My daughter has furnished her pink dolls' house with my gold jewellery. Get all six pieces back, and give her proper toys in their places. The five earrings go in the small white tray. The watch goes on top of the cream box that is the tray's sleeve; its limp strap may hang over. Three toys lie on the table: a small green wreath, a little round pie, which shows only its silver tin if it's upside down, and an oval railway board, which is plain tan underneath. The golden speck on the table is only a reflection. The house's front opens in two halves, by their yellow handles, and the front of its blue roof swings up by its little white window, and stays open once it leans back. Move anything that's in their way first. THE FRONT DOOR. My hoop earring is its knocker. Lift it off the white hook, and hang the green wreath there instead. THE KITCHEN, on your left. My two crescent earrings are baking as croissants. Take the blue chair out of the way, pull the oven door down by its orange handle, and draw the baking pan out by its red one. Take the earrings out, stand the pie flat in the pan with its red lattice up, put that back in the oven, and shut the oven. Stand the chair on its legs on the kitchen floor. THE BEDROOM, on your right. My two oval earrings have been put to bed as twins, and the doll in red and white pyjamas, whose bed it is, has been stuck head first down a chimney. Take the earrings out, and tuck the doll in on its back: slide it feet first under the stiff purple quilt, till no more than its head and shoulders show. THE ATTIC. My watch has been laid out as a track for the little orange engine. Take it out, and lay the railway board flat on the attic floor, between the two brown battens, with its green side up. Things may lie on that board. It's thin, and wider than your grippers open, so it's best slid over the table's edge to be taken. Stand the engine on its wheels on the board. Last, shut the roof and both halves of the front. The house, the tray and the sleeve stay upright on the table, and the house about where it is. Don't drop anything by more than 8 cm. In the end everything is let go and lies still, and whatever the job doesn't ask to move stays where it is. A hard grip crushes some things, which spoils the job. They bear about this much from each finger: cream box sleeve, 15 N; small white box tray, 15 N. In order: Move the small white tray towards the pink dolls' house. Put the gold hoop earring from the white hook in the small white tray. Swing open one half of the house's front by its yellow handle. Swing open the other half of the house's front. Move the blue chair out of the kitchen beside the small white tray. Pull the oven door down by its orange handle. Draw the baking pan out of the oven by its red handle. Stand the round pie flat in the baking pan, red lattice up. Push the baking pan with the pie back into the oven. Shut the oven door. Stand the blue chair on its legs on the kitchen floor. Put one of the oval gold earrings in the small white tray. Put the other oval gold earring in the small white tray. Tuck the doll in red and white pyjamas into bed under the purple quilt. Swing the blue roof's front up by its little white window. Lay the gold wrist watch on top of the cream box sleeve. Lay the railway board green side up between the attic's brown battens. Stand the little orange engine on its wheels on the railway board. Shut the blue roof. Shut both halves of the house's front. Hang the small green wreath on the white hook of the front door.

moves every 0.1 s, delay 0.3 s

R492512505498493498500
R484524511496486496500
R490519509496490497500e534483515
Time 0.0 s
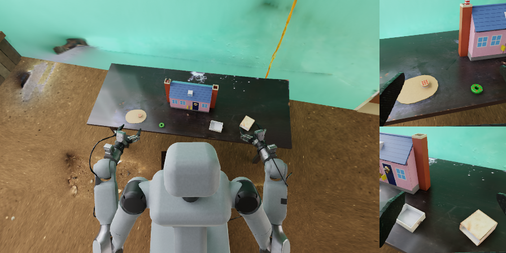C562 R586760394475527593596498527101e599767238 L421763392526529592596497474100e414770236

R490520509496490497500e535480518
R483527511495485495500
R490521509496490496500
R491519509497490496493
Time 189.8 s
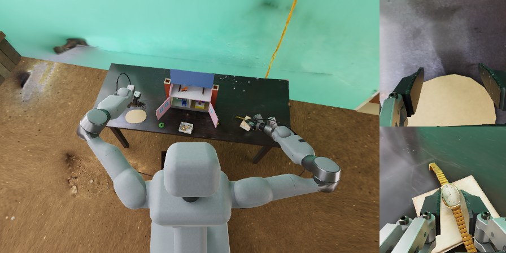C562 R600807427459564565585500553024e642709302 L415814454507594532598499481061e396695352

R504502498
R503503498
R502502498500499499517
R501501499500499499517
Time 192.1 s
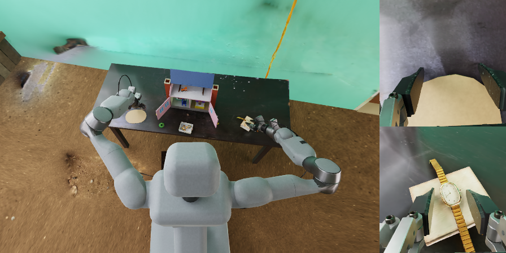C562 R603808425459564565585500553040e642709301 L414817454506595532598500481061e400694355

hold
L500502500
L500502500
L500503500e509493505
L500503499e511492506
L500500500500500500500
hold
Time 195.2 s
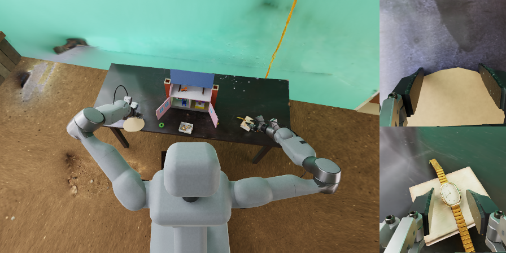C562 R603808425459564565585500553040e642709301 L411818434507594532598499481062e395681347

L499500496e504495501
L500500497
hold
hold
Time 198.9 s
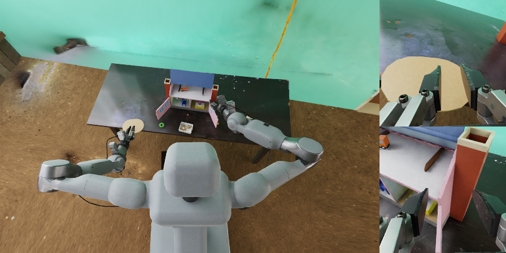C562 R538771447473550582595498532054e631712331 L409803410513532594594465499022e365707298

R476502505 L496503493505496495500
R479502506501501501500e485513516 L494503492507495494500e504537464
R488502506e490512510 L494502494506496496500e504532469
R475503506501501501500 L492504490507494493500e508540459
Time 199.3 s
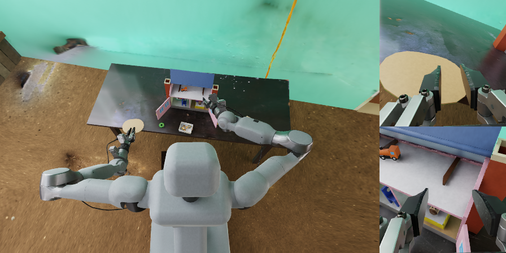C562 R528771450475549584596499530054e624715341 L409804408511527596591459501022e365716291

R473503511502503500500 L487505486508492490500e512546451
R462505510502502501500 L484506484508490489500e517550446
R479504506 L479506485506491492500e515538453
R480505507501502500500e481515513 L478506485505491492500e516532460
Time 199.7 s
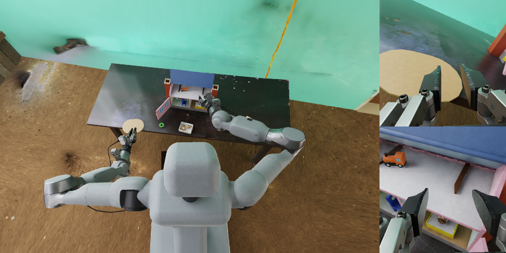C562 R520771454477547585596499527054e619718346 L412804408512520597588453499022e366725284

R474504511501503500500e473519517 L485506490504492491500
R461506510501502501500 L494505494505494490500
R479503507 L496502497503497495500e514522480
R480504507501502501500 L496504497503497495500e518524476
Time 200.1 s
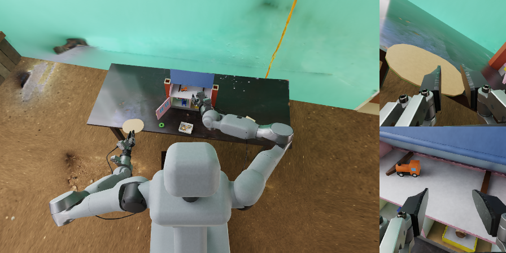C562 R507773458479545587597499524054e608723355 L407806403503511599579439505022e372739269

R477504511502503501500 L492502497504495492500
R469505509502502501500 L494505496503495492500
R479505508 L496503497502496494500e521522480
R491503504e488510502 L496504497504495490500e532531474
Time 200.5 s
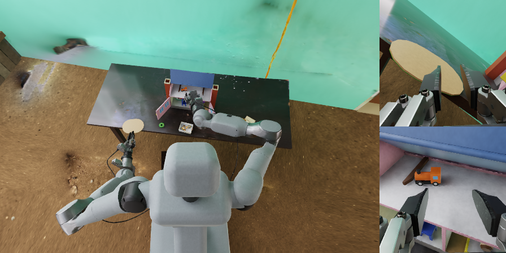C562 R499774461481543588598500521054e599726360 L407807402500507600573432505022e377748262

R499501502e497508499 L492505496506493486500
L492508496505492485500
L494508497505493484500e541532481
L496505499505494484500e546532481
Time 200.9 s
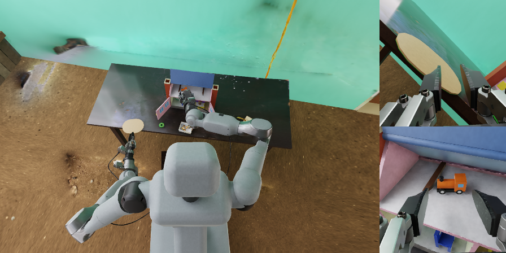C562 R494775463482542589598500520054e592729363 L406809401494502600561421505022e387758255

L491506497505492484500
L491506498505493484500
L494507500504494483500
L494505502504494484500e532518497
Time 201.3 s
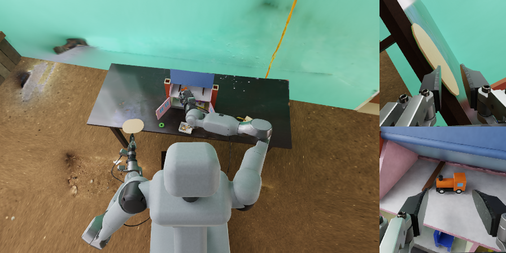C562 R494775464482542589598500520054e592730363 L405812400484499599537407505022e403770248

L496505502504494484500e533518497
L493505501504493483500
L494505502504494483500
L496502502503496491500
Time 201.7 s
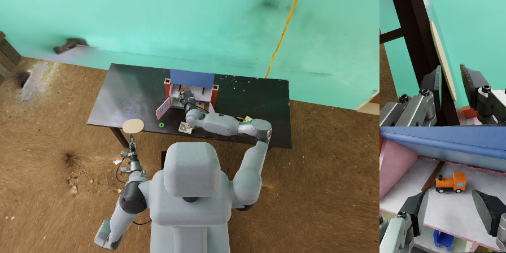C562 R494776464482542589598500520054e592730363 L404815400476499597515401503022e412776247

L497499501
L497499500
L497499500
L497500500
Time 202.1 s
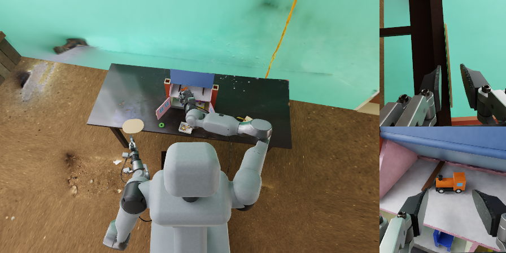C562 R494776464482542589598500520054e592730363 L403816401471500596500400500022e419779246

L498500500
hold
hold
hold
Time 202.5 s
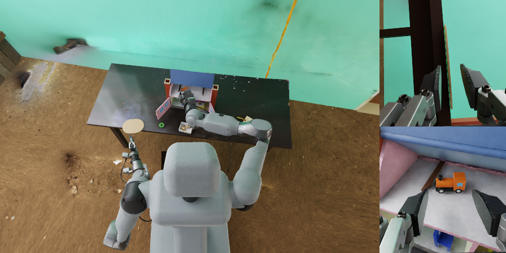C562 R494776464482542589598500520054e592730363 L403816401471500596500400500022e419780247

R499502506 L497500508
R498504511 L495500514500501500500
R498505512 L495500515
R499505510 L496501512
R499504508 L497502510
R499504506 L498501509
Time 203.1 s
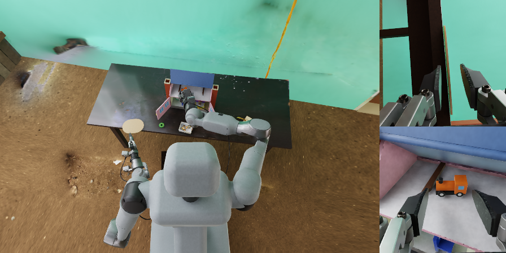C562 R493777467482542589598500520054e591730363 L401816405471500596501400500022e419781250

R498503505 L499502508
R498504505 L499502507
R499503504 L500502505
R500503503 L500502504
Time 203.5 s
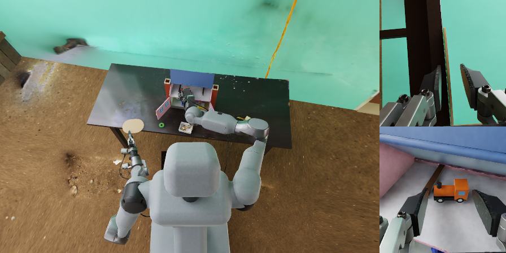C562 R493778470482542589598500520054e589731364 L400816408471499596501400500022e418782253

R499503503 L501502505
R499502502500501500474 L501502503500501499478
R500501501500501500474 L502502501500501499478
R499501500500500500481 L501501500499501500488
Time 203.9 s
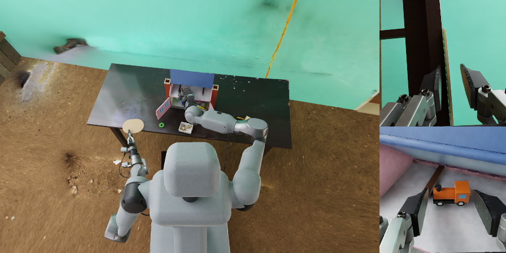C562 R493779471482542589598500520054e588731364 L399816410471500596501400500022e418782254

R500501500500500500490
R500501500500500500490
R500501499500500500490 L501502499
L501502499
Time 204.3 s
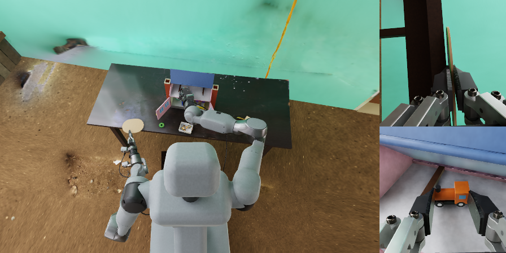C562 R493779471483542589598500519039e587731365 L399816411472500596500400500003e417783255

hold
hold
hold
hold
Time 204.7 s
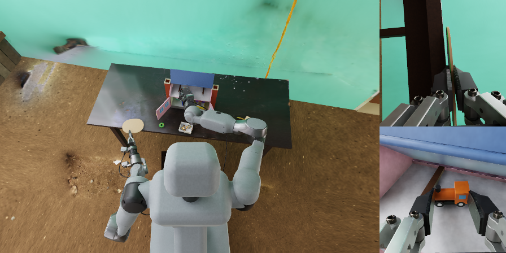C562 R493779472483542589598500519039e588731364 L400816411472500596500400500003e416782254

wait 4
R506491489 L501485500500501503498
R512481477 L502470500499502506498
R515481472 L503467501499503509498
R515485471 L503473500498503511498
R518491470e528505484 L503480499497503512498
R510494481e518507489 L504487500499502507498
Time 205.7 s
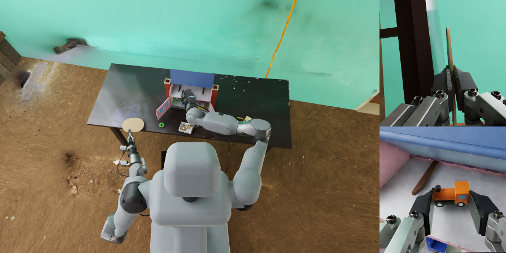C562 R497775464484543589598499518039e594730362 L401808411475500597508400502003e413779253

R510496481500498501490 L504489500499502507498e496496496
R518493478 L505487499498503510498e494493495
R524494474 L503482499498504512498
R512495482 L500487499499502508498
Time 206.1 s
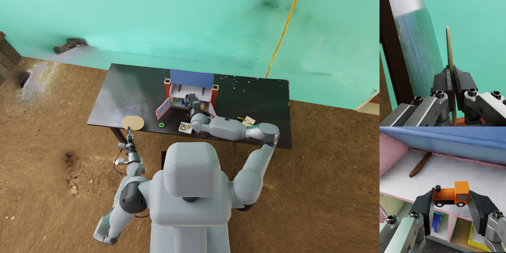C562 R502774454483543589598499520039e603731356 L403803411479500598521402504003e407775252

R514496484500497501490e522501482 L501489498499502507498
R523495482500495501490e532499473 L504488497499503510498
R531496480500496500490 L506484497499504512498e495492494
R516495487 L504490498499502507498e502498494
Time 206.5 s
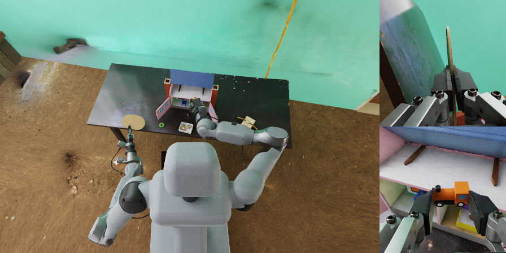C562 R512773444480543588597500523039e613729348 L405797410484499599536407505003e403772250

R516495487501497500490 L502490497500501507498
R522496482501495501490 L505488496500503511498
R532497481501495500490 L507487495500504512498
R518497487500497500490 L503491497500502507498e500496495
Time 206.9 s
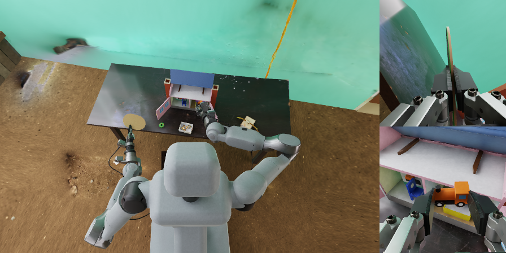C562 R518772438476543587596500527039e623728339 L407793409488498599547412504003e401769249

R518497487500497500490 L504491497500502507498e502497494
R522496483501495501490 L506489495500502510498
R533496482501496500490e524489454 L507487494499503512498
R519497488e513495472 L504491496500502508498
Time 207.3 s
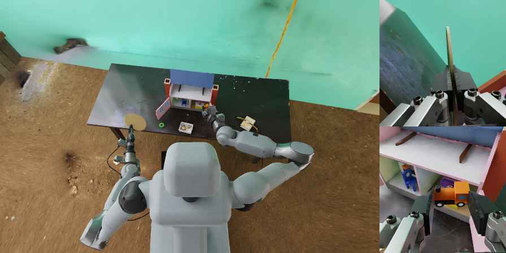C562 R527772431470543585594500533039e632723326 L410790407493497600558419502003e398765247

R506496497 L507488495501504510498e498493494
R498495501 L512485492500506516498e495488491
R499496502 L513482490500506518498
R499496502 L515483490501506518498
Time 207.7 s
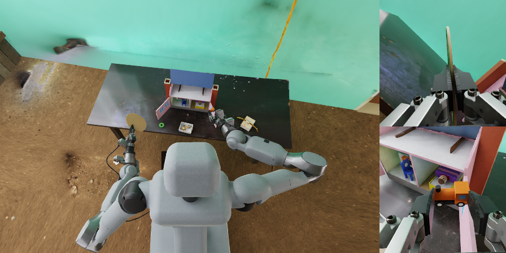C562 R536773425467543584593500536039e638721315 L413786405499497600570429499003e395761245

R500497501 L517484491501505518498
R500498501 L517485492501505518498
L519484493502506518498e497490495
L519486495502505518498e499494495
